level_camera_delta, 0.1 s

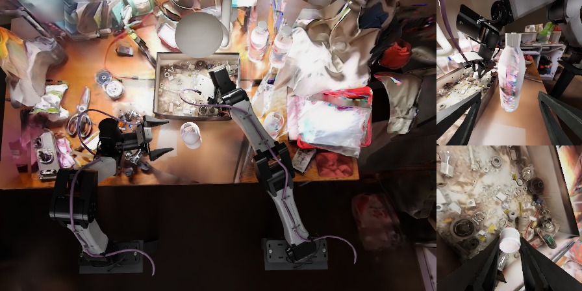R -11 1201 474, -22 86 45, 43 -33 84, 31. L -172 1119 290, 98 11 19, 19 0 -98, 89. Camera 1254, 0 97 22, 100 0 0

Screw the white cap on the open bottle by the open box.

R500500500500500500469 L528531503501497500501
